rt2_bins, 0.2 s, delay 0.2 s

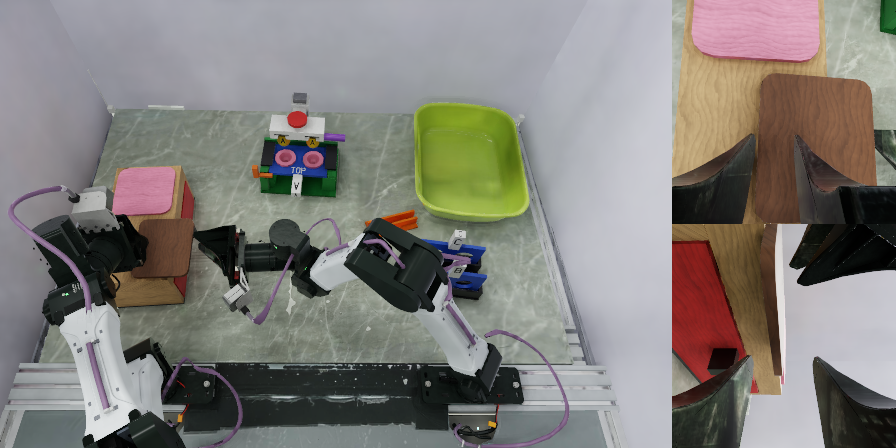R 249 237 139, -6 100 0, 0 0 100, 46. L 240 359 165, 86 -2 -51, 7 -98 16, 31. Camera -178 0 946, 51 -3 -86, -1 -100 4

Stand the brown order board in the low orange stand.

0 128 133 127 128 128 127 125 123 127 134 133 122 128 170
